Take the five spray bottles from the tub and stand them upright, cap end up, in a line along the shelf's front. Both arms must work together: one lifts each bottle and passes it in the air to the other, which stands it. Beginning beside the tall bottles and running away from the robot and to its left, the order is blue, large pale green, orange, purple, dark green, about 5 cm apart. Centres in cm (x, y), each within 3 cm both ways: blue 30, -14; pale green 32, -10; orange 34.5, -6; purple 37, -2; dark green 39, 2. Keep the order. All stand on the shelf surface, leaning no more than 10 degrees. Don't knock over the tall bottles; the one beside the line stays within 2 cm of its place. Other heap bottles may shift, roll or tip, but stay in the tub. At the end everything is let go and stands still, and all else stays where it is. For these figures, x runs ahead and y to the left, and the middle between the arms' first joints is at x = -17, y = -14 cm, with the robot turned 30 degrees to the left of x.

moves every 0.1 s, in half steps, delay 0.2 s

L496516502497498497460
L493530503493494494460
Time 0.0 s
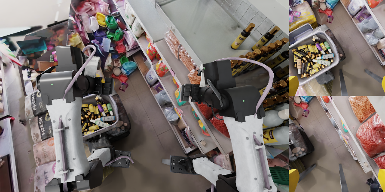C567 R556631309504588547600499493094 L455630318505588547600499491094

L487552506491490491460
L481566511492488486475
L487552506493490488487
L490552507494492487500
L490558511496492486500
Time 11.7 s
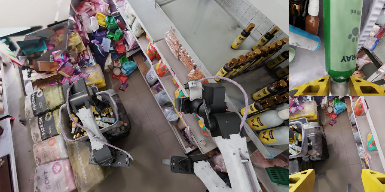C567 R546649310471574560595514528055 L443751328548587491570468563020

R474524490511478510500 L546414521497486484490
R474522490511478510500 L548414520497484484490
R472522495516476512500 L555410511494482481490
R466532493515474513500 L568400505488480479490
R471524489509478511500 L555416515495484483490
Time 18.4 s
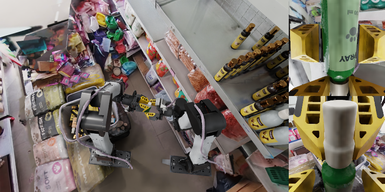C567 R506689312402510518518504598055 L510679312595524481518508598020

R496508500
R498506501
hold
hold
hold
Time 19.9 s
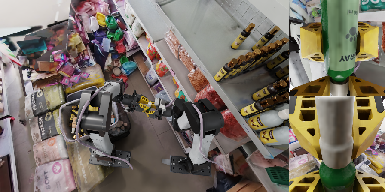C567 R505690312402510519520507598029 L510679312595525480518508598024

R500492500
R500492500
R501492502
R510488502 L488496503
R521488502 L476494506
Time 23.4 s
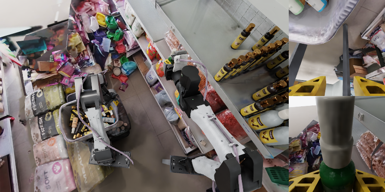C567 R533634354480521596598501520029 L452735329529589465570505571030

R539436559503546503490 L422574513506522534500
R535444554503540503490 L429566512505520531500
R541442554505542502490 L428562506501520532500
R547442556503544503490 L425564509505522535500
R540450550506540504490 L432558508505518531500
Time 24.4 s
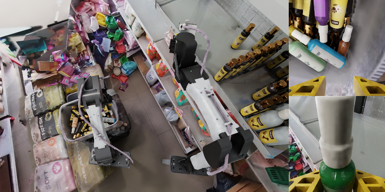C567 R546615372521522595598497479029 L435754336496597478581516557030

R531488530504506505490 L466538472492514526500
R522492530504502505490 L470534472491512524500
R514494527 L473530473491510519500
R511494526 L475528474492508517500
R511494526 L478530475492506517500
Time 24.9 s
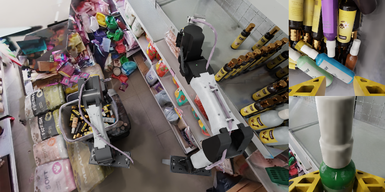C567 R553612375526521594596498474029 L430758337485597483583522552030

R514494527 L478530475491506515500
R514496527 L480530474491506515500
R508498523 L482526473490506513500
R503498521 L482524475490504513500
R500498520 L484524474490502511500
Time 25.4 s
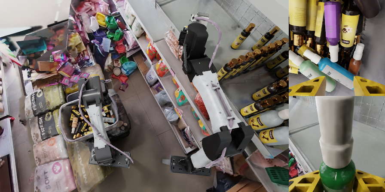C567 R556611377526521594596499474029 L429759337481597485583524550030

R502498519 L485522476490502511500
R501498517 L485522476491502510500
R501498517 L486520478491502510500
R502500514 L487516482493502510500
R501498508 L491510489494500507500
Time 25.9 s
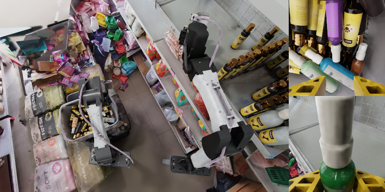C567 R556611378526521594597499474029 L428761336479596483583526549030

R502496504 L494504496
R501496502
L498498505
L501498506
L501498506
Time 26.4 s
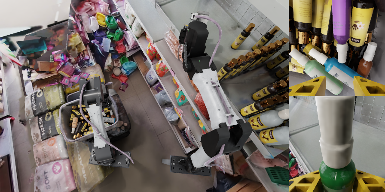C567 R556612379525521595597499474029 L427763333476595480583531547030

L501498506
L499498507
L501498506
L500498509
L501498506
L500498504
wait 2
R505508511 L497516497
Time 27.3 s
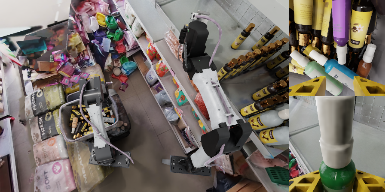C567 R556611379525520595597500474029 L426762334475595481583531547030

R511516524 L493532494503498501500
R518526536 L490556487
R517530538 L489568481500498500500
R510522526 L488552483
R504516520 L485542485
R503510516 L483534497503498501500
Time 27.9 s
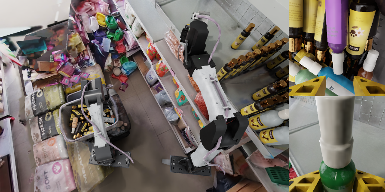C567 R559616385526521594596500473029 L426771332475595481582531548030

R505512515 L484534498
R503512512 L490524491
R501512506 L490522491
R499512503 L489520494
R498512501 L487522495
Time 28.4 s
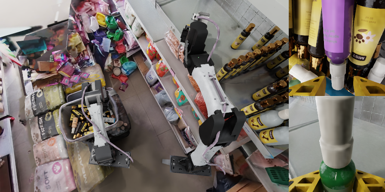C567 R560619388526520594596501473029 L425778331476595482581530550030

R500522500 L488520492
R499528498494500496490 L490516493
R499534498492500497490 L489514496
R499540498492500497490 L489516496
R499540498492500497490 L489516496
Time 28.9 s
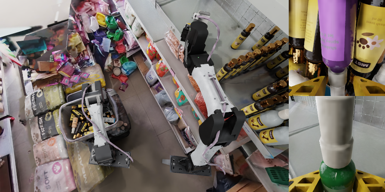C567 R560618389526518595596502474029 L424781331476595482581530550030

R499536498491500495490 L490512493
R498532496492500497490 L491506495
R498530496492500497490 L490504498
R498530496492500497490 L490504498
R498528496494500496490 L494502496
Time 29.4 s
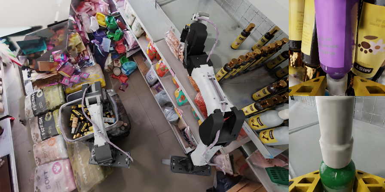C567 R560619389526518595596502474029 L423783330476595482581530550030

R499522498494498496490 L498502495
R498516496494498496490
R498516496495500498490
R498516496
R498516496
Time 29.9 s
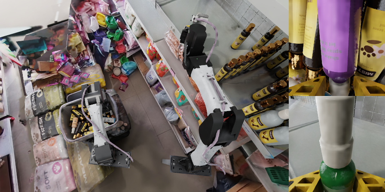C567 R560621389525518595597501474029 L423783330476595482582530549030

R499516498
R500514500 L500502496
R500514500
R500514500
R500514500
R501514502
R501512502
R501512502
R499510503
R501510502
R501510502
R501510502
R501510502
R501508502
R501510502
R501508502
R501508502
R501508502
R501502502
R500498500
R500498500497500499530 L502500499500500500470
R500496500497500499530 L502500499500500500470
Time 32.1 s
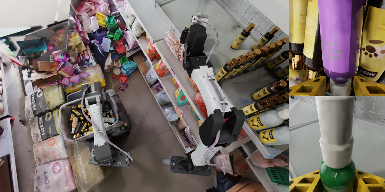C567 R560621388525518595597501474029 L422783330475595482582530549030

R501492502500500500523 L500500500500500500481
R500460504512500501500 L500500500500500500481
R500460504512500501500 L500500500500500500481
R500460504512500501500
R498460495512500501500 L503486501
R495458485512500501500 L502472504
R492458466512500501500 L506444508
R490456448512500501500 L507418521
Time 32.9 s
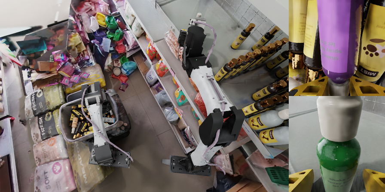C567 R560626388526525593597498474058 L422783330475595482581531549020

R483452427509500500500 L510396533505498496490
R478448420510500502500 L510386548508494492490
R480444430510500502500 L511398554512494493490
R483442422512500503500 L518400555513490485490
R479444413512500503500 L528398544509486476490
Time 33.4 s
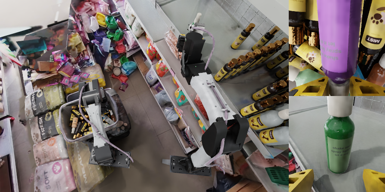C567 R558626379526525593597497474058 L424772327478594475582531548020

R481444417512500503500 L529406542509486476490
R472456427512488503500 L532404552513484475490
R463480431510478502500 L534398553512482473490
R460492444507474501500 L530404559515482476490
R445498454506464499500 L532402567518480477490
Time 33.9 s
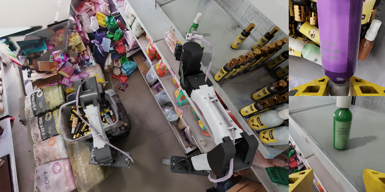C567 R553625366523525594597495477058 L430758326493594468582523552020

R436504460508458499500 L538396562516480473490
R439510466506460499500 L536404556515482476490
R434514470508456499500 L541404558517480475490
R432510469511454500500 L548400553516480473490
R436504469511456500500 L546406550515480476490
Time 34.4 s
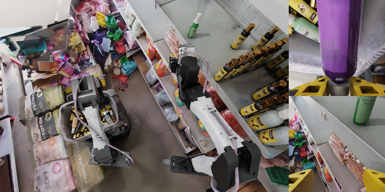C567 R545635359506528596600493495058 L437745326511593464580513559020

R433508468510454498500 L551404552516480473490
R432510469513452499500 L560402548514480472490
R437506471511456500500 L558408547515482474490
R436514469510454498500 L562408547516480471490
R433522468513452499500 L571404543513482470490
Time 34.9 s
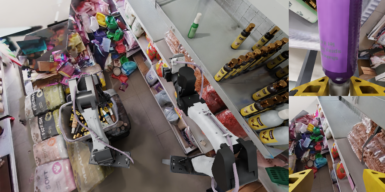C567 R536646356484528595598491519058 L445733326529588463574504567020

R441526469510456498500 L571410541514484472490
R442542467505454498500 L574410539514482472490
R441546465507452497500 L582408532510480469490
R448538466507456497500 L576414523509482470490
R448544462507454497500 L582414516505482467490
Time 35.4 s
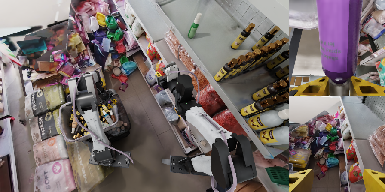C567 R526655351462525589590488542058 L455722327546582466567493574020

R451542458511452500500 L587412509504482465490
R459538461511458500500 L581418510505482467490
R462544458508456499500 L584414511505482467490
R463544455511454500500 L587408509503480463490
R466538458511458500500 L580414508503482468490
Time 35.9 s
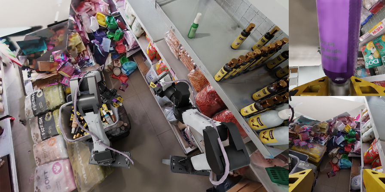C567 R518668345441524577576485563058 L467713327561573470558485580020

R467544451511456500500 L585410508502480466490
R468542448514452502500 L588406507502478464490
R473538453512456503500 L579412506502480464490
R473542449510454502500 L580410508501480462490
R475532450514454502500 L578412507501480462490
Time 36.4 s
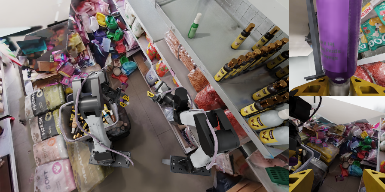C567 R513680338425521562559481578058 L479703325574562473547480586020

R479528452514458502500 L573414507502480464490
R481520458513460505500 L566418510502480466490
R484512463514460507500 L558424512502482466490
R486504469514464507500 L551430510501484469490
R488494479516468506500 L546434510504486470490
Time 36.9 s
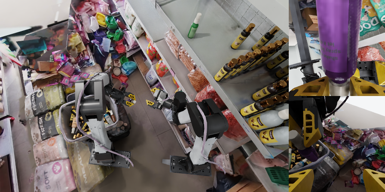C567 R510691331412518544540478589058 L490695324585548479536476590020

R490482487516474506500 L537438510505488476490
R492482492516478506500 L533440510506488478490
R492484492516480506500 L531442510506490478490
R492486492516480506500 L533442510506490478490
R495486493516478506500 L534442507506492478490
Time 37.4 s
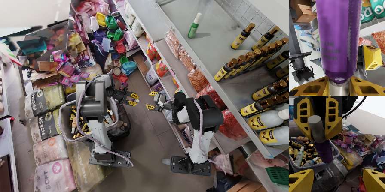C567 R508694326406516532528477593058 L494692323590539483528475593020

R496486495513480505500 L531442506504492481490
R497482497513484505500 L526446508505492482490
R497480497511488504500 L522450510506494484490
R498480501509492505500 L519452509507496486490
R499480503508494503500 L518454507507496486490
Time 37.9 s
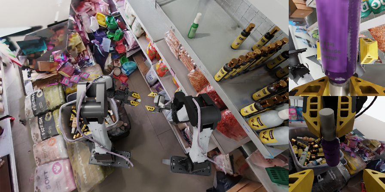C567 R508696325404513524520474594058 L497690323593535486524475594020

R500480504508494503500 L517456508508496488490
R500480504508494503500 L517456508508496488490
R500482504506496504500 L514462507506498489490
R498486501 L509476505503498492490
R498488501 L504488505
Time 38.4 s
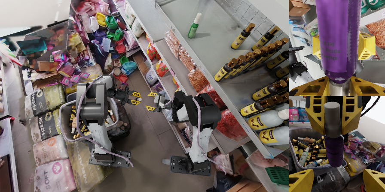C567 R508695325403512523519472594058 L498686324594532488522473594020

R499492503 L502494504
R499492503 L501496502
R499494503
R501494502
R501496502
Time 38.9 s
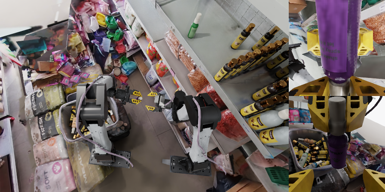C567 R507694325403511522518471594058 L499684324595529489520472594020

hold
hold
hold
hold
hold
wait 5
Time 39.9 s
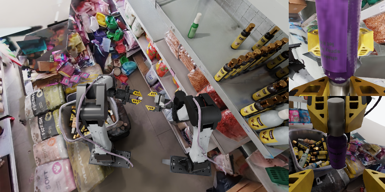C567 R507694325403511522518471594058 L499684324595529489520471594020

hold
R486502502501492502500
R472502506502486505500
R456506504502478510500
R447524495495474509500
R448538486485474506500
R456534485486480504500
R465532485486486502500
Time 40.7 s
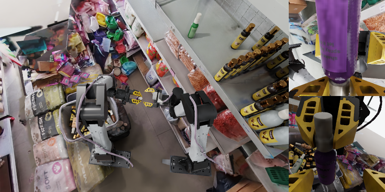C567 R502690329401504514512463592058 L499684324595530489520471594020

R469532485487490499500
R472532486487492499500
R479532487488494499500
R479534487488496499500
R478534490490498498500
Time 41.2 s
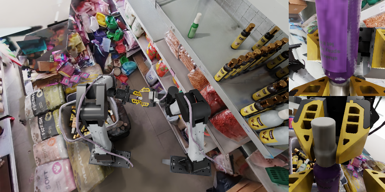C567 R497690329400501507506464593058 L499684324595530489520471594020

R476534491490498498500
R482534493489500496500
R486534493489500496500
R491534495489502496500
R491532495490502498500
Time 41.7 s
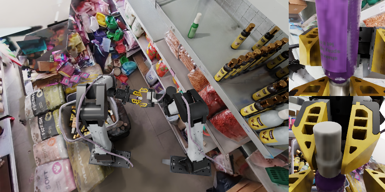C567 R494690328400501505504464593058 L499684324595530489520471594020

R491532495490502498500
R491534495489502496500
R494528496492502497500
R497516499
R500510500
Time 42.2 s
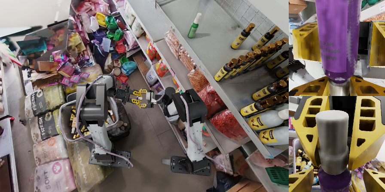C567 R493692328400502505504467594058 L499684324595530489520471594020

R500504500
hold
hold
R499502498500498500460
R499502498500498500460
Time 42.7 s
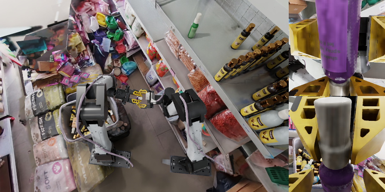C567 R493694328400502506505469595058 L499684324595530489520471594020

R499500498500498500464
R500500500500500500472
R500500500500500500472
R500500500500500500472
L500500500500500500532
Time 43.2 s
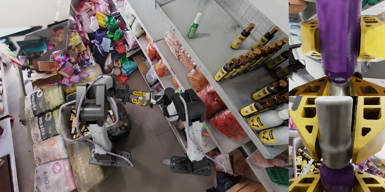C567 R493694328400502506505469595030 L499684324595530489520471594020

L500500500500500500532
L500500500500500500522
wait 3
R509494500 L486496502
R519492503 L471492504
R535484504501504502490 L443498505504504505500
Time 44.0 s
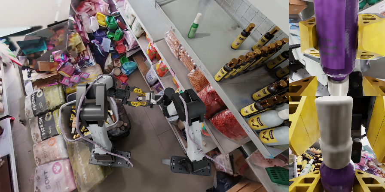C567 R493694328400503506505469595030 L499683324595530488521472594051

R546474506501506502490 L418510508510508509500
R540474502 L433526506513510510500
R537454505502512504490 L433548497517518514500
R537440505500520504490 L428558490513522520500
R543432514498526505490 L416566487512524523500
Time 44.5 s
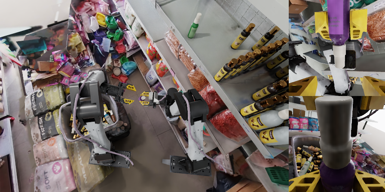C567 R498695329401503509508472596030 L490678326594532488522471593051

R546426525498534505490 L411574482511526526493
R546424530496536506490 L414578479510528526493
R546422530496538506490 L417580476507530525500
R544422531493538505490 L414580475505530526500
R544424531493540505490 L414580473505530526500
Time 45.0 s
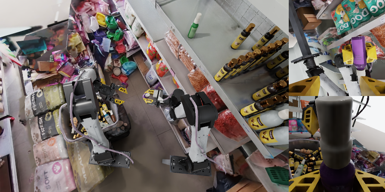C567 R504685330403502524523474594030 L476687327587546482536465586044

R542424532496540506490 L414578473504528524500
R542424532496542506490 L414580473505528526500
R545426533493542505490 L412582473505528526500
R546426530494540507490 L414578473504528524500
R547422532497542508490 L413578471502528525500
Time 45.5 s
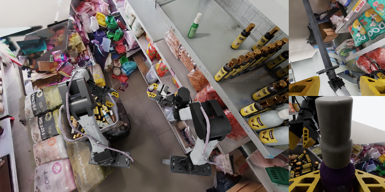C567 R510674335410503544543480588030 L461697325576561475553465577044

R548424529494542507490 L411580472502528525500
R547428527496542506490 L415576470502528523500
R547422527499542507490 L414576468502528523500
R547420527499542507490 L414576468502528523500
R545420528499540507490 L416574469502526523500
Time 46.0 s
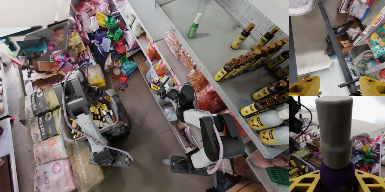C567 R516662340423506563562485577030 L446708324561574472568469566044

R543406529503540507490 L416574467499526522500
R542396532506542508490 L415576466499528522500
R539396529509540509490 L419572466499526522500
R542396530509540509490 L418572464499528522500
R546398530504542509490 L416572463499528522500
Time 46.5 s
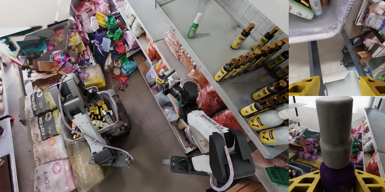C567 R523654345440512579579490561030 L432719324545585472580475555044

R544400526506540508490 L422572458496526519500
R546392525509540509490 L423574455494526520500
R548390525509542509490 L423576455494526522500
R547396523509538509490 L431572454493524518500
R551394521509540509490 L433574447490524517500
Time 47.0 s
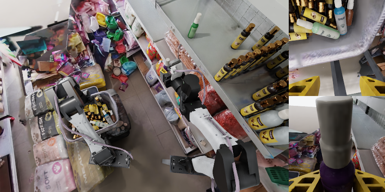C567 R529644351459516590590493542030 L417728324528593476589484542044

R555392521507542510490 L433578442490526517500
R551396517509540509490 L441576441489524516500
R555394520511540510490 L445576435487524515500
R560400522507542510490 L442582434488524516500
R555412520506538508490 L451578434486522513500
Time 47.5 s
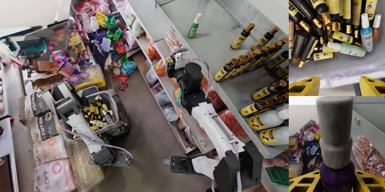C567 R536632356480520596598494521030 L401737325510598483595496530044

R560422526504540509490 L451578430484522514500
R565434528501542508490 L448582433487524515500
R560444526501538508490 L460574435485522511500
R561446523506528508490 L469572431484522509500
R562450521508520508490 L475570434485520511500
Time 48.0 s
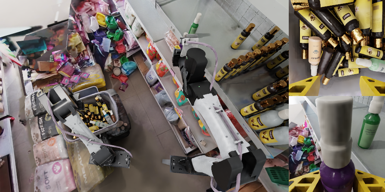C567 R544620361501523597600496500030 L387746324493599490598509519044

R559456520507516506490 L481566436485520511500
R551464517507510506490 L491564434484518509500
R541470514509506505490 L495560434484516507500
R536474512506504504490 L500558436483512505500
R527476512506502504490 L505556437484510503500
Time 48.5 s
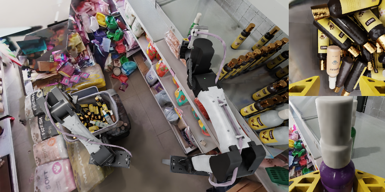C567 R553616366512523597599497489030 L378751324479598497597521509044

R518472507508500503490 L509552437482508499500
R518476507508498503490 L511552436481506497500
R520476506508498503490 L508552439482504499500
R524478509508500503490 L508552439485504500500
R518476507508500503490 L513552440484502498500
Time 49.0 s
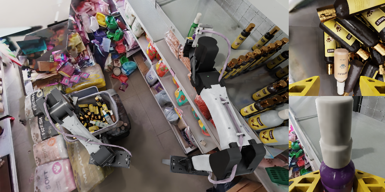C567 R558616367513524596599498487030 L375753323474597500597526503044

R513474505510500502490 L516550438481502496500
R510470502510498502490 L520548441481500496500
R510470502510500502490 L519544444482500495500
R510472502508500503490 L519544444482498495500
R509472500510500502490 L519544444482498495500
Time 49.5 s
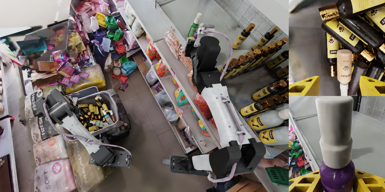C567 R559617368513524596599498487030 L374754322472596501596528501044

R507474501507500501490 L516536451485498496500
R504482500 L509520470490500498500
R502488499 L500504491
R501496497
hold
